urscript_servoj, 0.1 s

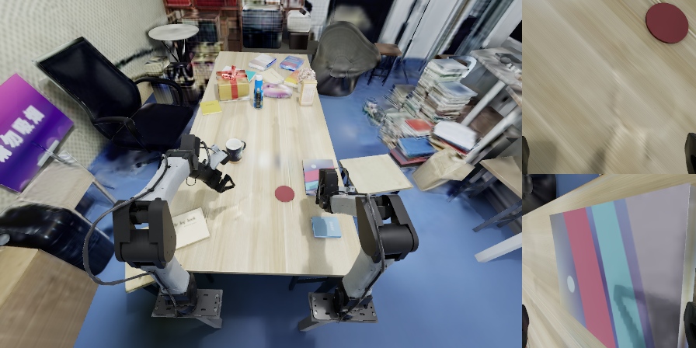R joints 7 102 48 16 21 95, 451 -256 65, 77 -26 -58, -60 1 -80, 98. L joints 1 95 77 -47 32 34, 386 170 163, 36 -52 -77, -68 -72 16, 98. Camera -113 34 802, 64 -1 -77, 2 -100 3
servoj([0.1168, 1.7779, 0.8293, 0.2769, 0.3609, 1.6596]) # right
rq_move(1) # right
servoj([0.0245, 1.6605, 1.3423, -0.8256, 0.5551, 0.5969]) # left
rq_move(2) # left

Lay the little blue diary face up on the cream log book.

servoj([0.1280, 1.6001, 0.8034, 0.0993, 0.3894, 1.6826]) # right
rq_move(0) # right
rq_move(1) # left
